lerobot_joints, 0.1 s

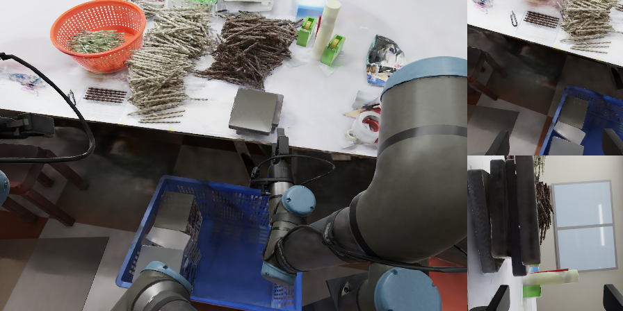R joints -29 -110 -144 -98 -17 86, 509 -189 97, 98 -19 6, -7 -5 100, 87. L joints -46 -53 -110 -84 72 40, 377 365 423, 50 1 -87, 0 -100 -2, 88. Camera 11 48 844, 52 -10 -85, -18 -98 0
{"right_j1.pos": -29.3, "right_j2.pos": -110.4, "right_j3.pos": -143.8, "right_j4.pos": -97.7, "right_j5.pos": -17.2, "right_j6.pos": 85.7, "right_grip.pos": 99, "left_j1.pos": -46.1, "left_j2.pos": -53.4, "left_j3.pos": -109.7, "left_j4.pos": -84.3, "left_j5.pos": 71.7, "left_j6.pos": 40.3, "left_grip.pos": 100}

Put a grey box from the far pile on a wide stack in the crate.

{"right_j1.pos": -26.5, "right_j2.pos": -110.8, "right_j3.pos": -147.3, "right_j4.pos": -99.7, "right_j5.pos": -25.0, "right_j6.pos": 88.7, "right_grip.pos": 100, "left_j1.pos": -46.1, "left_j2.pos": -53.4, "left_j3.pos": -109.7, "left_j4.pos": -84.3, "left_j5.pos": 71.7, "left_j6.pos": 40.3, "left_grip.pos": 100}
